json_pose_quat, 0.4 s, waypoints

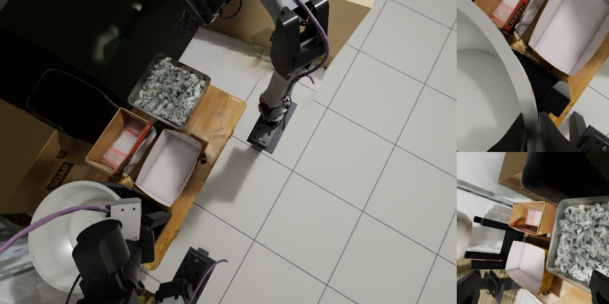R 306 -322 702, 46 75 -47, 23 -61 -76, 80. L 165 161 697, 42 -23 -88, -81 -53 -25, 8. Camera 5 -1 1260, 8 -16 -98, -88 -47 0
{"right": {"position": [0.306, -0.322, 0.702], "rotation": [0.441, -0.858, 0.003, -0.265], "gripper": 0.080}, "left": {"position": [0.165, 0.161, 0.697], "rotation": [0.007, -0.838, 0.487, -0.247], "gripper": 0.008}}

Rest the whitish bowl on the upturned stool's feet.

{"right": {"position": [0.307, -0.321, 0.702], "rotation": [0.441, -0.857, 0.005, -0.267]}, "left": {"position": [0.165, 0.156, 0.680], "rotation": [0.030, -0.833, 0.491, -0.253], "gripper": 0.000}}
